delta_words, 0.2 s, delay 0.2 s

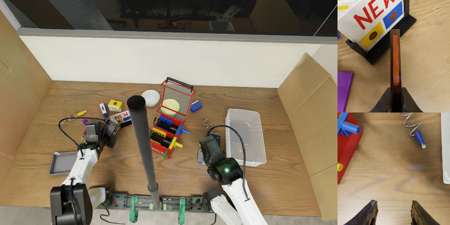R 186 786 294, 5 82 57, 100 0 -10, 33. L -277 894 433, 17 73 66, 92 11 -37, 9. Camera 1008, 2 84 54, 100 -2 0

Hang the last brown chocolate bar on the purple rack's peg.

R right 0 tipaway 0 open 1 L left 58 down 22 near 13 tipnear 1 cw 8 tipright 6 close 9
